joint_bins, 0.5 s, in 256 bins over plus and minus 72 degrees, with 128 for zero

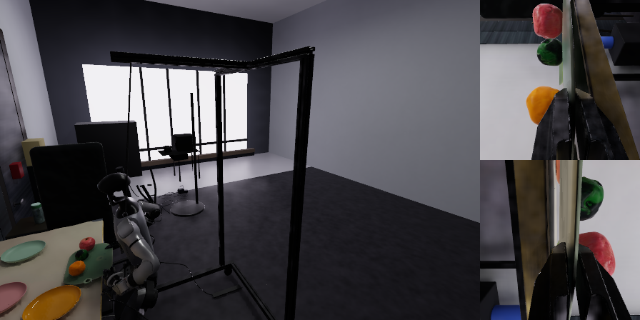R joints 42 -28 10 -7 -80 -12 -53, 124 -160 15, 94 34 -1, 0 1 100, 5. L joints 20 44 -23 -10 89 -31 42, 124 45 18, 44 -90 -1, -1 1 -100, 4. Camera -40 1221 850, -42 -87 -26, -90 44 0

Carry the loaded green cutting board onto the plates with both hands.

138 116 114 81 148 132 162 0 128 145 147 97 89 126 98 0
